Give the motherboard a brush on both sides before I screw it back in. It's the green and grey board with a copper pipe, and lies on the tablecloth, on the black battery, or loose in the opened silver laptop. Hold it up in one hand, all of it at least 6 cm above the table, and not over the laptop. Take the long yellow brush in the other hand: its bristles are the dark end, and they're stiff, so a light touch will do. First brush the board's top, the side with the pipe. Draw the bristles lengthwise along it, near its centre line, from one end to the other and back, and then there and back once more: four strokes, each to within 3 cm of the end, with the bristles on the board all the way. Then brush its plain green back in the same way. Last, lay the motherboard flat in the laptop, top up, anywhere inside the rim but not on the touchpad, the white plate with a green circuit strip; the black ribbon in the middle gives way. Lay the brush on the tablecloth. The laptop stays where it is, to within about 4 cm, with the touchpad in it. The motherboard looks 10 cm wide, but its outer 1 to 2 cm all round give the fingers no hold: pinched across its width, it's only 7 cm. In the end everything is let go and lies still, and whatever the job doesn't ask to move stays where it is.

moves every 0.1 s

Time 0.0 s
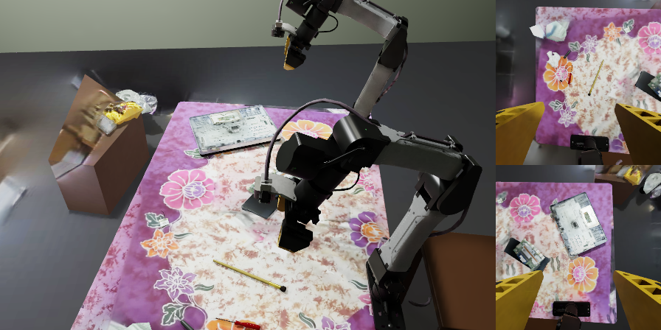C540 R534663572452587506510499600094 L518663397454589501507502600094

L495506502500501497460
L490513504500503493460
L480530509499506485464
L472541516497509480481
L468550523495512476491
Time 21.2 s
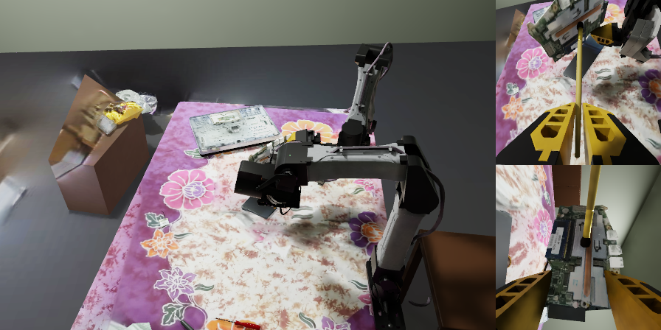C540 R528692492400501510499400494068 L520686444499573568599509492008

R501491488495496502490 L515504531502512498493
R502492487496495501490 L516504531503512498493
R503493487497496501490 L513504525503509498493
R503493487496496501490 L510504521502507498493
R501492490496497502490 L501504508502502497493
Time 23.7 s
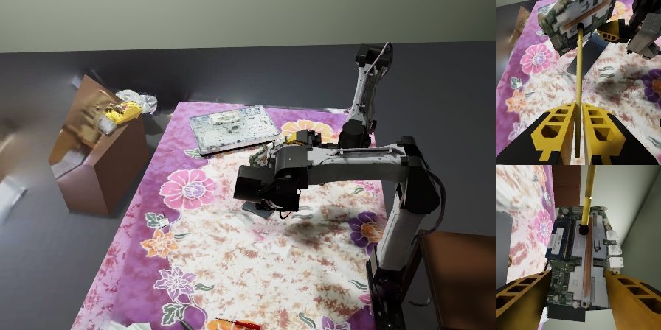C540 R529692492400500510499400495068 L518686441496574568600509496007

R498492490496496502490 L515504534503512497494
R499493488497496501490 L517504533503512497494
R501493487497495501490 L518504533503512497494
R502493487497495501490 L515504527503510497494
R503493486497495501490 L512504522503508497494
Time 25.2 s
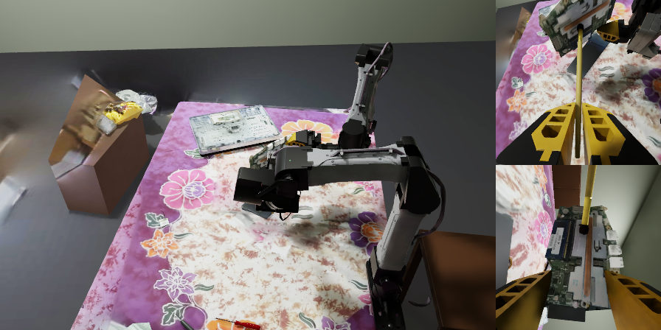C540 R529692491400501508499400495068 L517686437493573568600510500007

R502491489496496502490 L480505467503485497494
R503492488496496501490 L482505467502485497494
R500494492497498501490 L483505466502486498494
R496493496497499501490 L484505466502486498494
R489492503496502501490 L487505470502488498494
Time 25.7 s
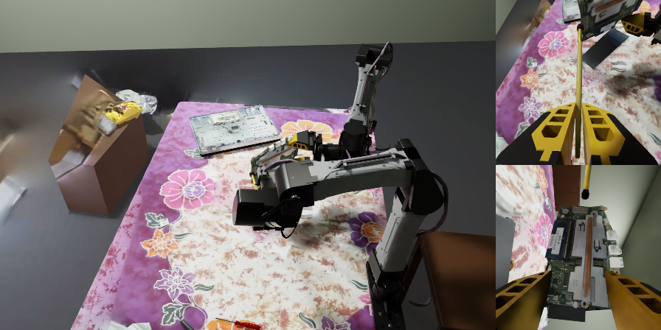C540 R529692490400501506499400495068 L512686425481573566598509519007

R484492511496506502490 L489505476502490499494
R486492510496505502490 L491505485502494499494
R489492507496505502490 L494505491502496499494
R493493503497503501490 L495505495502498499494
R494493502497503501490 L495505496502498499494
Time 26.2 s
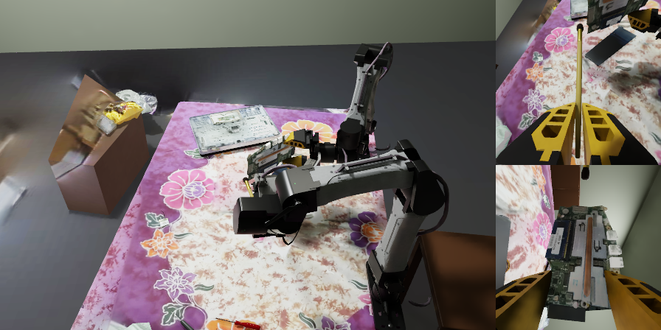C540 R527692491400500507499400496068 L511686421477573565597509524007

R494493502497503501490 L495505496502498499494
R494492502496503502490 L495505496502498499494
R494492502496503502490 L496505496502498499494
R494492502496503502490 L496505496502498499494
R494493502497503501490 L497506497502499498494
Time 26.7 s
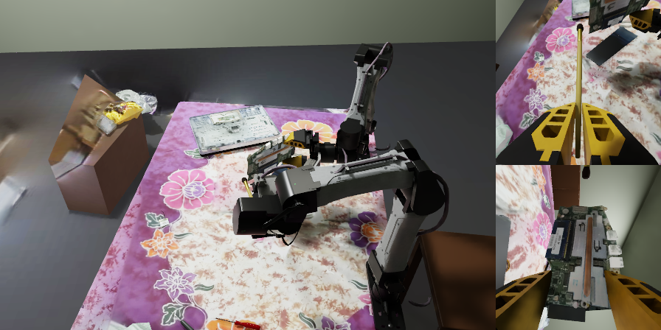C540 R527692491400500507499400496068 L510686420476573565596509525007

R494493502497503501490 L497506497502499498494
R494493502497503501490 L497506497
R494492502496503502490 L497505497
R494492502496503502490 L498505498
R494492502496503502490 L498505498
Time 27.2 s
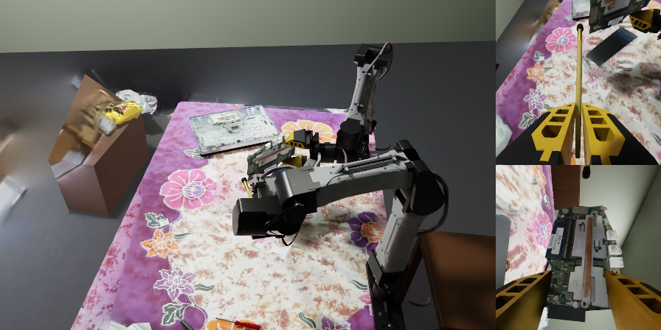C540 R527692491400500507499400495068 L510686420477572565596509525007

R494493502497503501490 L498505498
R494493502497503501490 L498505498
R494493502497503501490 L498505498
R494492502496503502490 L498505498
R494492502496503502490 L499504499
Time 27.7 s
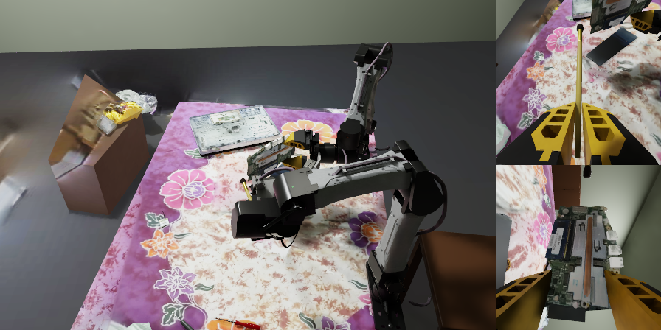C540 R527692491400501507499400495068 L509686420477572565596508526007

R494492502496503502490 L500503499
R494493502497503501490 L500502500
R494493502497503501490 L500502499
R494492502497503501490 L500502499
R494491502496503502490 L500502500
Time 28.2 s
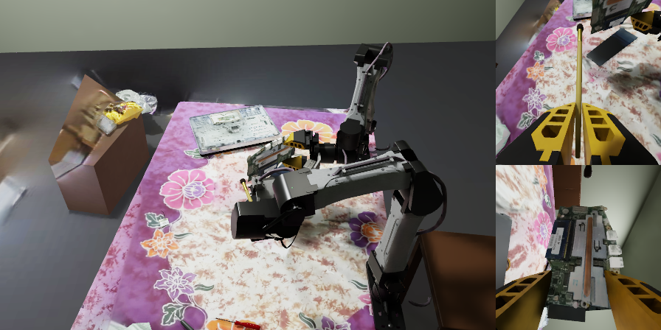C540 R527692492400501507499400494068 L509687420477572566596507526007

R494491502495503502490 L500502500
R494491502495503502490 L500502500
R494491502496503502490 L500502500
R494491502496503502490 L500502500
R491490500494501500490 L500502500
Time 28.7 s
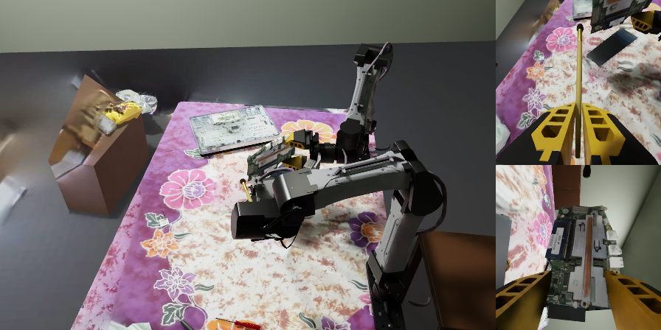C540 R527692492400501507498400494068 L509687420477572566596507526007

R488489499492498498490 L500502500
R484483499483495493490
R482474499472493490490
R485470503459495483490
R488473505451497477490
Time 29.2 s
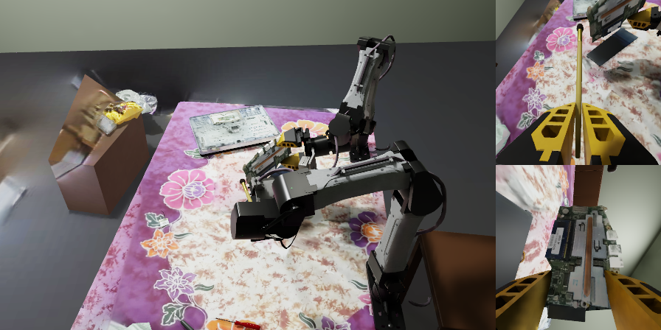C540 R524696495402522501478403492068 L509687420477572566596507526007

R492475502446501474490
R493475496443504472490
R494477490445505471490
R495478488447505470490
R495478485449505469490
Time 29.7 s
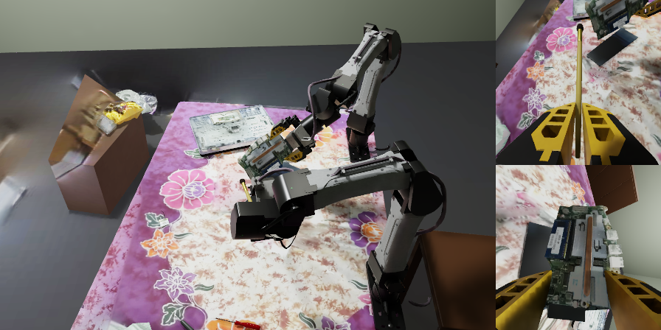C540 R525696499423562484438435544068 L509687420477572566596507526007

R496477485450504469490
R497475484451503469490
R499475484453501468490
R499475483454500468490
R499475482454499468490
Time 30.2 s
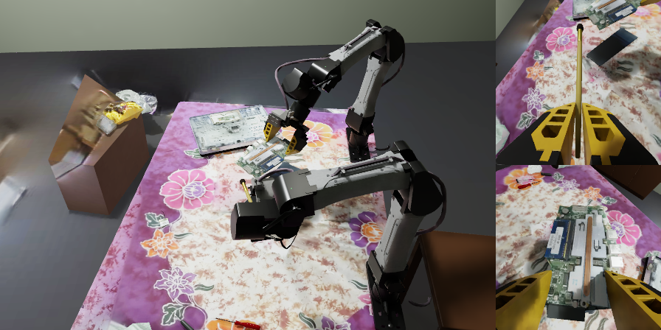C540 R525694499451573453429497570068 L509687420477572566596507526007

R500478482455498467490
R501481484456497466490
R499479484455497467490
R499478486455497467490
R501486490456497465490
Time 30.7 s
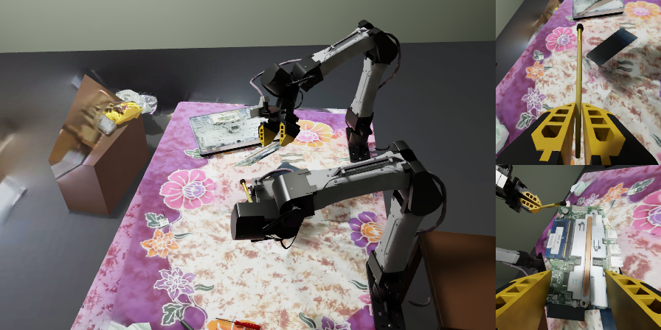C540 R522690495473552419442559557068 L509687420477572566596507526007

R503495493458496461490
R500502496462498462490 L501500503500501500494
R498507498466500463490 L502500506500502500494
R502508502471501464490 L504500514500505500494
R506511504475502462490 L505500520500507500494
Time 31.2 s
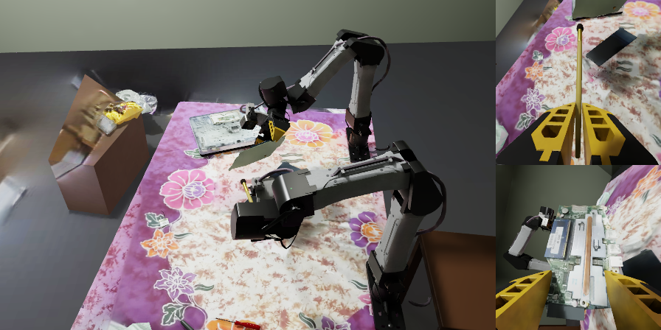C540 R519689493481513403463591519068 L510687421478572566597507525007

R515514506479500462490 L507499526500510500494
R521516506482498462490 L508499526500510500494
R521515499488495468490 L507499522500508500494
R518511492494493475490 L506498517500507501494
R506500492497496486490 L504498511500504501494
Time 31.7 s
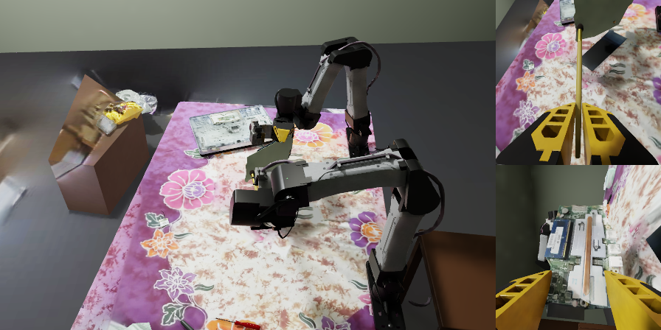C540 R527692493488499401495600500068 L512687428485572568599506515007

R499492495498498496490 L503498508500503501494
R495492499 L502499506
R494492499498501503490 L502499506
R494492499499501504490 L502499505
R494492499499501505490 L503498505
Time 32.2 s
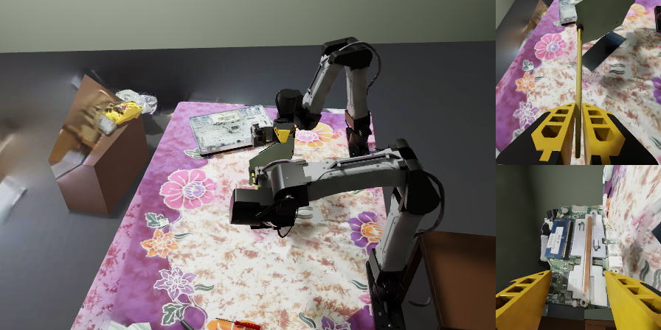C540 R528691493489499401500600499068 L512687429485572568599507515007

R494493499499501505490 L503498505
R494492499499501505490 L503498505
R494492499499501505490 L503498505
R494492499499501505490 L503498505
R494492499499501505490 L502498505
R494492499499501505490 L502498503
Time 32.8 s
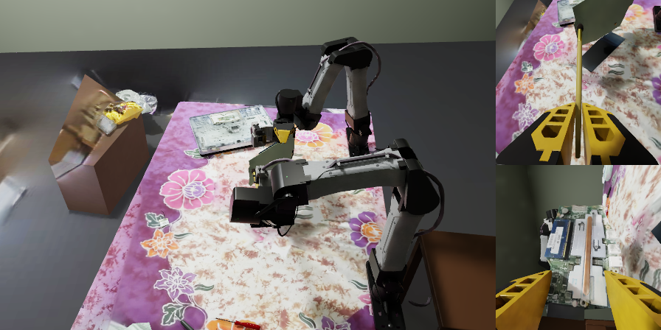C540 R528691493489499401500600499068 L512687430486572568599507514007

R494492499499501505490 L501499501
R495493500499501505490
R496495500499501504490
R497498500
R497499500
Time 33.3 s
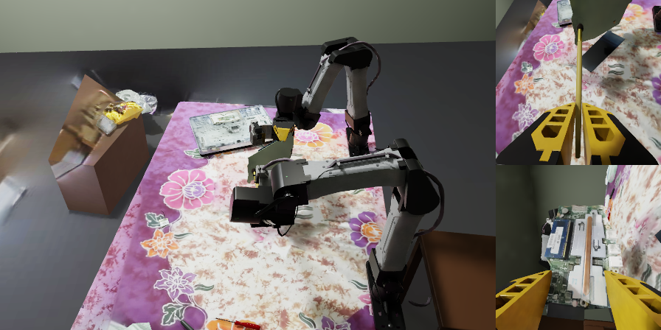C540 R527690492489497401497600498068 L512687430486572568599507513007

R497500500
R497500500
R497500500
R498501500
R498502500
R498502500
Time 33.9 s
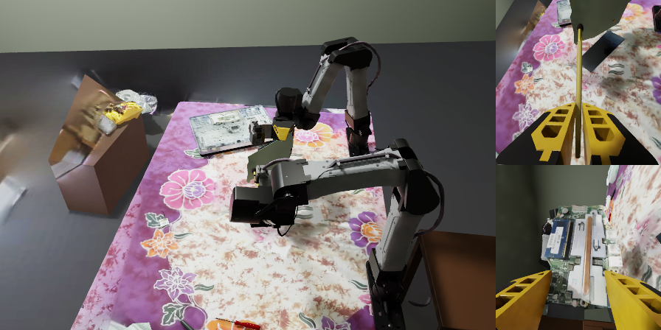C540 R527689492489497401496600497068 L512687430486572568599507513007

R498502500
R498501500
R498501501
hold
R502501497500500500490 L501499502
R506501493500498500490 L501500503500501499494
R509502490500497500490 L501500504
R509502490500496500490 L501500503
R506502493
R507502494501497499490
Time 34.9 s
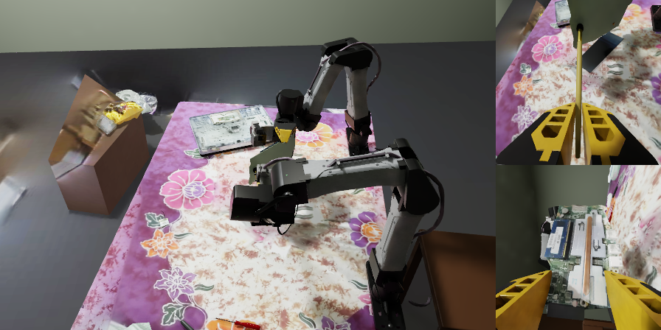C540 R528689490490497401495600497068 L513687431487572568599507512007

R506502496501497499490 L502500507500502499494
R506502497 L505500513500504499494
R506501498 L509500521500508500494
R506501499501497500490 L511499526501510500494
R506501499501497500490 L513499529501511500494
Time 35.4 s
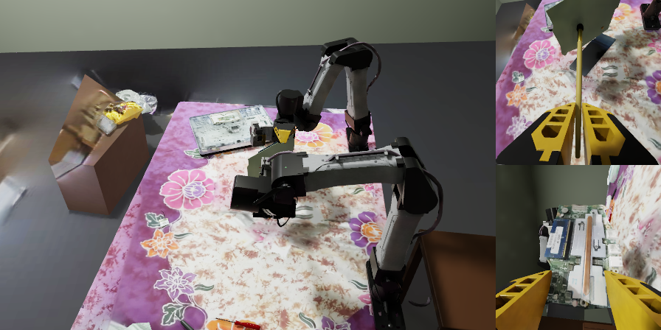C540 R527689490488497401496600497068 L516688438494572569600507502007

R507501499501496500490 L514499529501511500494
R508501498500496500490 L515498529501511500494
R509500497500495500490 L515498529501511500494
R510501496500495499490 L516498528501510500494
R511502495501495498490 L516498527501510500494
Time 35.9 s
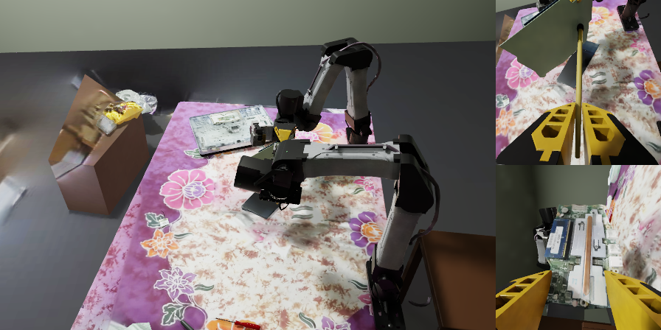C540 R528689490489497401494600497068 L523688449506573568598507483007

R511502494501495498490 L513498522501508499494
R511502494501495498490 L510498517501506499494
R509501497501496499490 L500498505501500500494
R506501499501497499490 L491498495501496500494
R503501502 L483499483501491500494
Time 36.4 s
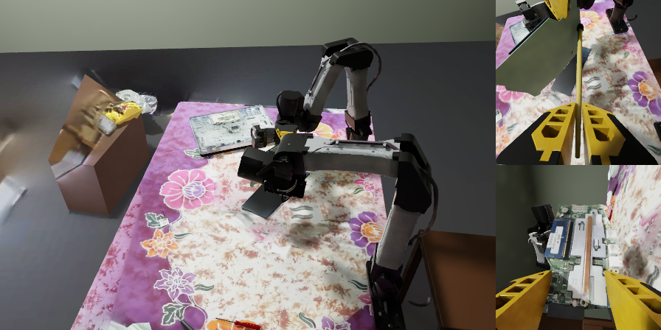C540 R529689488491497400496600497068 L527688454512572568597507476007

R501500504 L477499475501487500494
R503501504 L472499467500484500494
R506503503501497499490 L470500463499482500494
R508502501501496499490 L473500464499483500494
R508502500501496499490 L474500464499483500494
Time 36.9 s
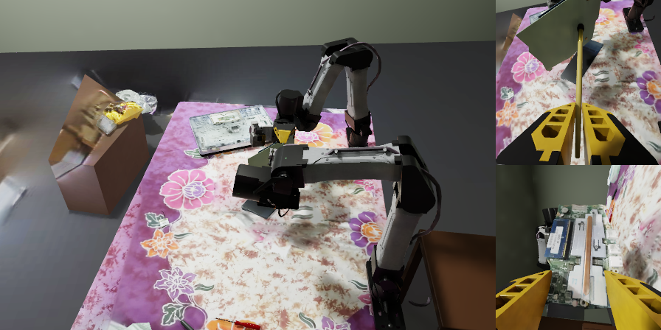C540 R527689489488497401495600497068 L519688443500571570600507493007

R510502499501495499490 L476499463499483500494
R511502498501495499490 L478499463499483500494
R511502498501495499490 L482499468499486500494
R510502498501495499490 L485499473499488500494
R510502498500496499490 L489499482499492500494
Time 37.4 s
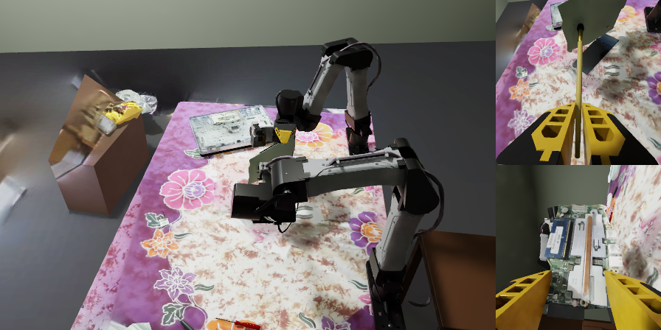C540 R528689489490497401495600497068 L514688432489571569599506509007

R509502498500496499490 L492499489499495500494
R507503499501497499490 L495499498499498500494
R507504500501497497490 L498499504499501501494
R506504501501497498490 L502499514499504501494
R505504502501498498490 L507499524499508500494
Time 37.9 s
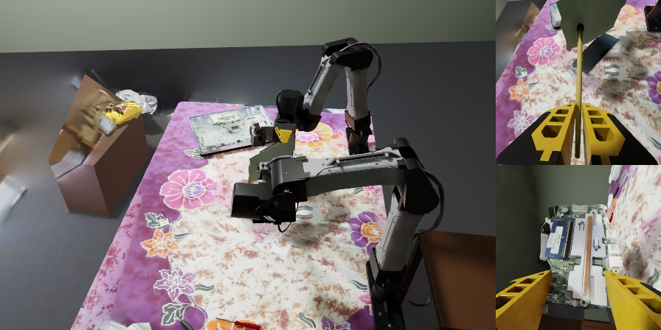C540 R528689489490496401494600497068 L515688434491572569600506506007

R505504502501498498490 L511499530500510500494
R506504501501497498490 L512498530500511500494
R507504501501497498490 L513498530501511500494
R508504500501496498490 L514498530501511500494
R509504498501496498490 L515497530501511500494
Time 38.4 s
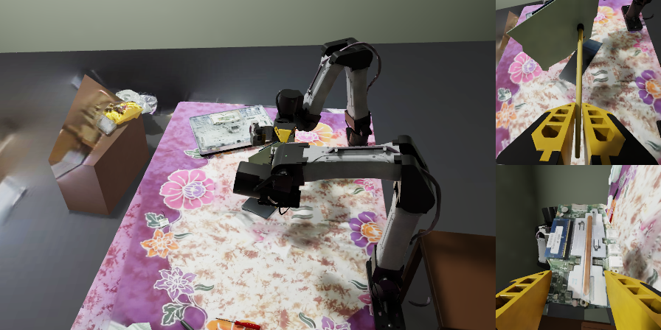C540 R528689489489496401494600497068 L522688447504572569599506488007

R510504497501495498490 L515497529501510500494
R510504496501495498490 L512497523501508501494
R510504496501496498490 L508498518501506501494
R508504498501497498490 L499498506501500500494
R506504500501498498490 L492498496501496500494
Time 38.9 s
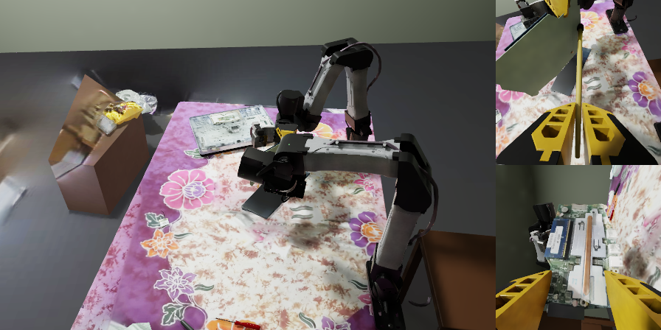C540 R529689488492496400494600497068 L527688454512572568597506476007

R503504502 L483498484500491500494
R502504503 L477499476500488500494
R503504503 L473499469500485500494
R508504502501496498490 L470499464499483500494
R509504500501496498490 L473499466499483500494
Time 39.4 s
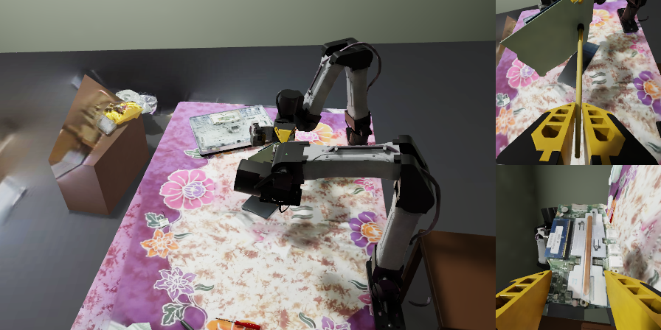C540 R528688489489496401494600497068 L522688446504571570599506488007

R510505499501495498490 L474499466499484500494
R511505498501495498490 L476499466499484500494
R512505497501494498490 L477499465499484500494
R513504496501494498490 L478499464499484501494
R513504495501494498490 L479499463499484501494
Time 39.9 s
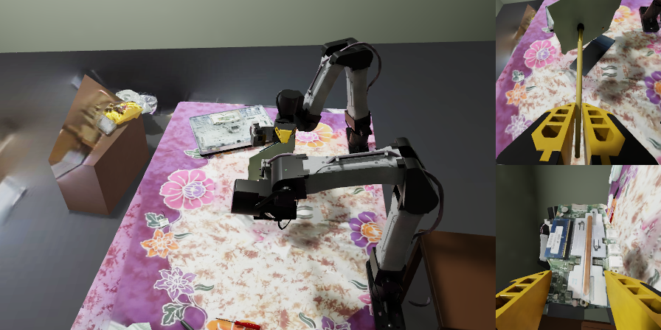C540 R528689489490496401494600497068 L515688435492571570600506505007

R509504500501496498490 L482499463499485500494
R504504505501498498490 L484499462499485500494
R494504515501502498490 L486499467499487500494
R485504523501506498490 L489499472499489500494
R487504520501506498490 L492499482500493500494
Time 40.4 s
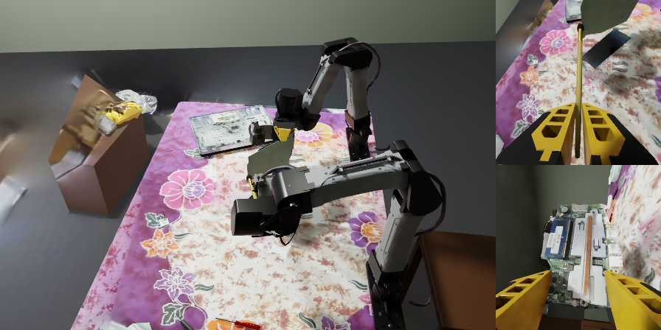C540 R527689491489497401494600497068 L511688423481571567598506521007

R494504512501503498490 L493499488499495500494
R500504505 L494499492499496500494
R500504504 L494499493499496500494
R500503504 L495499493499497500494
R500503504 L495499493499497500494
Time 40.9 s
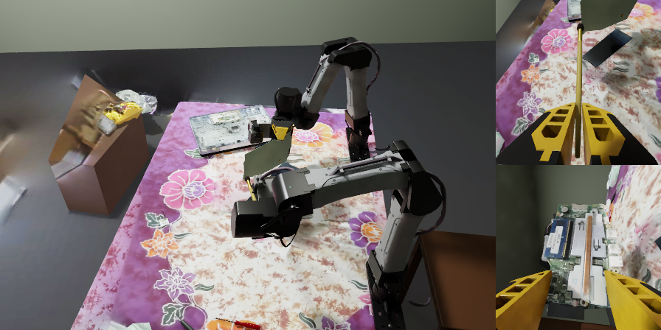C540 R526689492487497401494600497068 L511688422480571567597506522007

R500503504 L494499493499497501494
R501503504 L494499493499497501494
R500503505 L495499493499497501494
R501502504 L495499493499497500494
R501502504 L495499493499497500494
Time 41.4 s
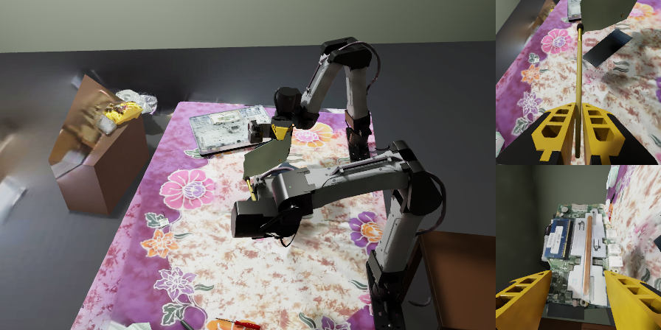C540 R525689493487497401495600498068 L511688422480571567597506522007

R501502503 L495499493499497501494
R501502503 L495499493499497501494
R501502503 L495499493499497500494
R501502503 L495499493499497500494
R501502503 L495499493499497500494
R501502503 L495499493499497501494
R501502503 L495499493499497501494
R502501502 L495499493
R502501501 L495499494
R502501501 L495499494
R502501501 L495499494
R502501501 L495499494
R502501501 L495499494
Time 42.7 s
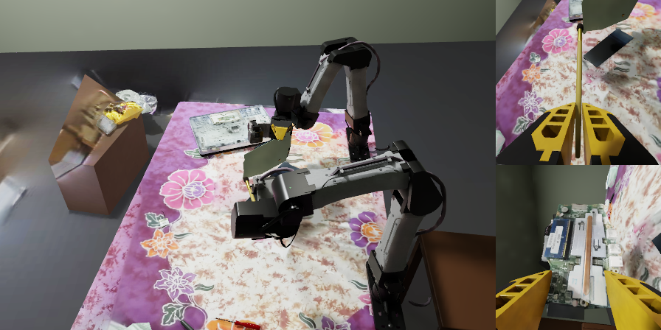C540 R525689493487497401495600498068 L510688422479571567597506523007

R502501501 L496499495
R502501501 L497499496
R502501501 L498499498
R502501500 L498499498
L498499499
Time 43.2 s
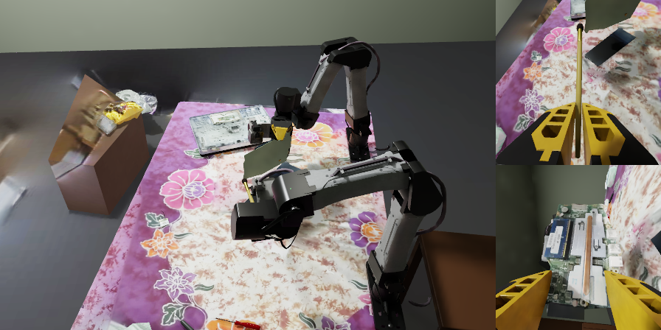C540 R525690494487498401496600498068 L510688421478572566597506525007

L498499499
L498499499
R495500503501503502490 L499501500
R488500506502506505490 L501502500500501500494
R474501515505512511490 L505507502500503499494
R461499522508518517490 L509511503500504499494
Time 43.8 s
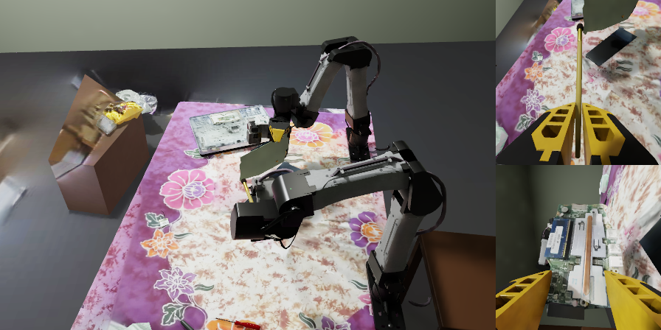C540 R522693496481503402497600503068 L510688421478572566597507525007

R450498532513522525490 L514518505500506498494
R442493538517524532490 L519524506500508497494
R443492545522523535490 L524526508500510498494
R446493548527522535490 L527528510500511499494
R452494552531519533490 L530529511500512500494
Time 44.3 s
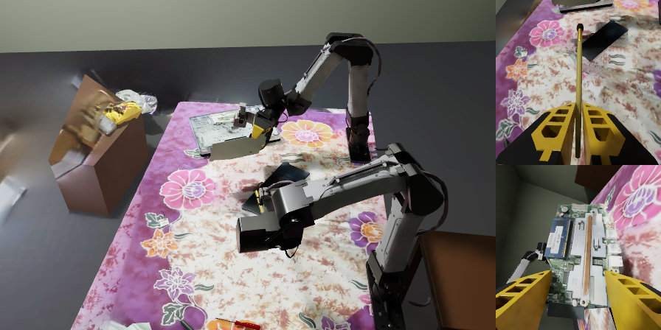C540 R504700513452521415482593533068 L516697422486573567598502518007

R456494554535516532490 L532528512500513500494
R463493558538513530490 L534529513501514500494
R468494560540510528490 L534529513501515500494
R476493562542506525490 L533531512502514500494
R482493563544503522490 L532531512502514501494
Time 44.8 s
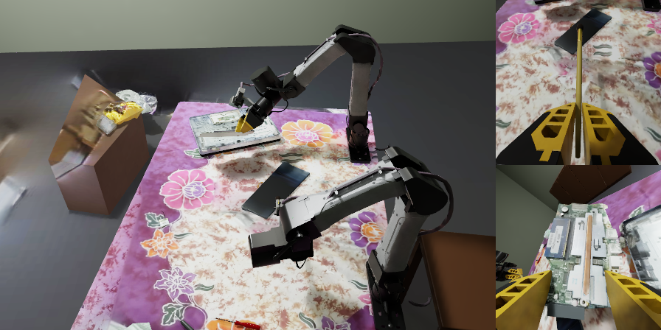C540 R496707535435543437476567570068 L526708424495572569600500507007

R490492563545499518490 L529532511502512500494
R495491564546496515490 L525532511502511500494
R502495563546491512490 L519531509502508500494
R508499562546488508490 L515531508502506499494
R505512547536488507490 L514528507502505497494
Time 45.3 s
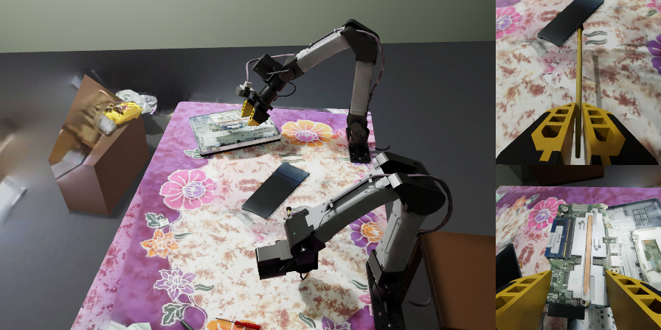C540 R502715562436569466469517593068 L531721425499572569600504498007

R500523532527489507490 L514524507502504496494
R497525516516492505490 L513519507502504496494
R502534504507495500490 L513515507502504497494
R503527500502497498490 L512511507502504497494
R501516499 L512508507502504497494
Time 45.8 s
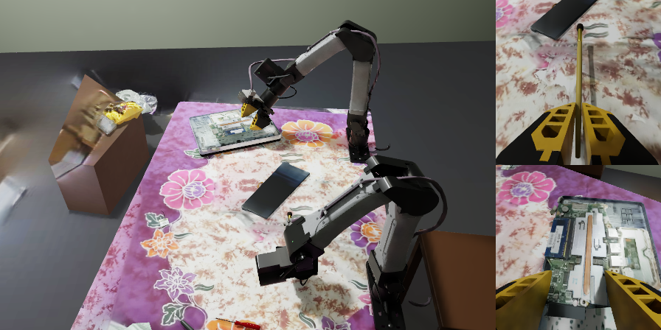C540 R503722569434571475461497592068 L532725425500572569600503498007

R498507499 L512506507502504497494
R497506499 L512506507502504497494
R498506499 L512506507502503497494
R498506499 L511506507502503497494
R498506499497500499490 L511505507502503497494
R498506499497500499490 L511505507502503497494
R498506499497500499490 L511505507502503497494
R498506498497500499490 L511505507502503497494
R498506498497500499490 L511505507502503497494
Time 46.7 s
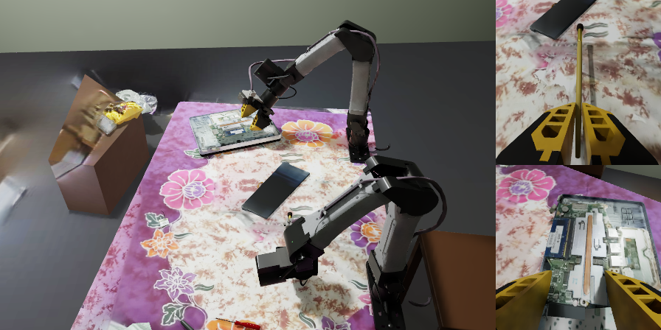C540 R502722569434571475460496592068 L532726425500572569600503497007

R498505498 L511505507502503497494
R498503498 L509504505502503498494
R498503498 L505502503
R498503498 L503501502
R498503498 L502500502
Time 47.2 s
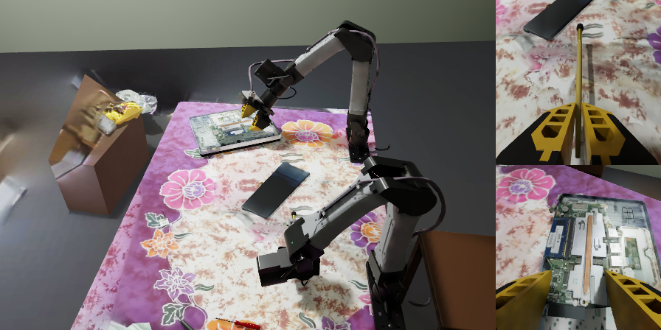C540 R502723569435571475460496592068 L534727426503571570600501495007

R498503498 L502500502
R498502498 L502501502
R499500498 L502501501
R499499499 L503501501
R499498499 L502500501
